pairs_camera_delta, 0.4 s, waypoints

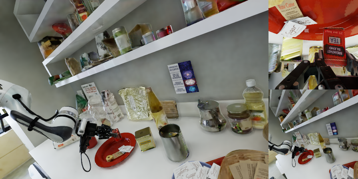R -113 260 789, 97 20 17, -13 -22 97, 38. Camera 477, -37 -89 -25

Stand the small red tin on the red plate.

position x=+9 y=+21 z=+5 rotation rx=+0.2 ry=-0.3 rz=-0.3 grip=-37
